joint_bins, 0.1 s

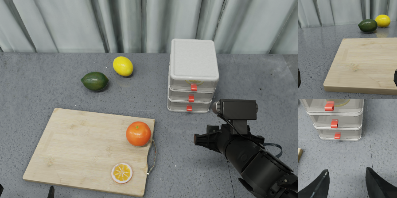R joints 35 72 -54 -36 33 57, 319 -153 146, 77 8 -63, 6 -100 -4, 39. L joints 0 0 2 5 9 -2, 181 289 77, 99 5 -13, 4 -100 -8, 106. Camera 2 4 653, 62 2 -78, 3 -100 0

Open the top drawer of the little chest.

132 142 116 125 133 136 91 128 128 128 128 128 128 255
